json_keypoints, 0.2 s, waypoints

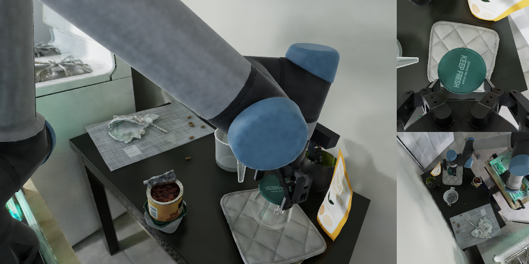R 474 -299 135, 0 0 -100, -36 -93 0, 82. Camera 100 -421 503, 61 58 -54, 71 -71 5
{"arm": {"points": [473.8, -298.6, 255.3, 492.1, -251.4, 135.2, 455.1, -346.0, 135.3]}}

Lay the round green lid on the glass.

{"arm": {"points": [472.4, -298.0, 256.3, 491.6, -249.3, 136.2, 453.3, -347.0, 136.4]}}
